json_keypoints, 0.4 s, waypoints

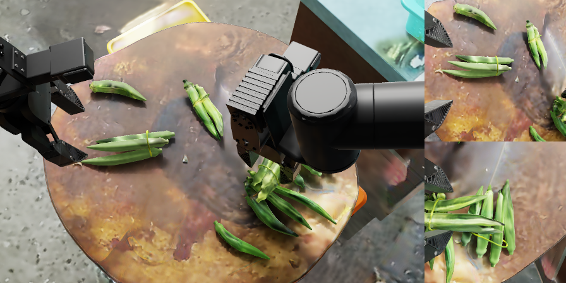R 405 -150 184, -6 -12 -99, -70 -70 13, 56. L 496 146 269, -2 -32 -95, -100 6 0, 76. Camera 148 11 957, 39 -9 -92, -21 -98 0
{"right": {"points": [412.0, -135.3, 302.4, 430.9, -123.2, 178.7, 378.1, -176.4, 188.5]}, "left": {"points": [498.3, 184.1, 382.7, 448.5, 149.2, 268.7, 544.2, 143.4, 269.0]}}

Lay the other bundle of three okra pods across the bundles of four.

{"right": {"points": [412.2, -146.8, 353.8, 435.1, -133.9, 230.0, 378.5, -190.7, 239.9]}, "left": {"points": [512.6, 188.1, 350.7, 467.1, 128.0, 249.9, 542.5, 120.1, 249.1]}}
